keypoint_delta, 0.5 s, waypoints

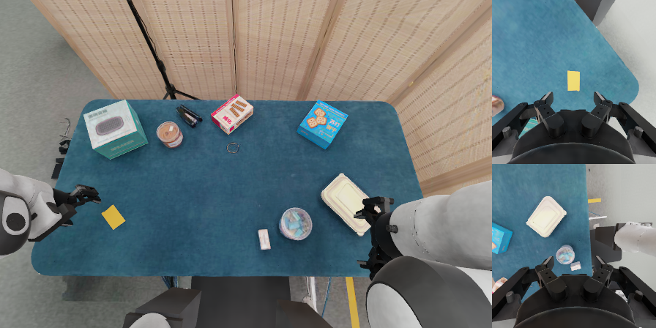R 248 456 11, -1 100 -2, -13 -2 -99, 85. L -478 618 92, 0 100 0, -71 0 -71, 85. Camera 767, 1 93 37, 100 -1 0

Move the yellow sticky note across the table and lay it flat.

done
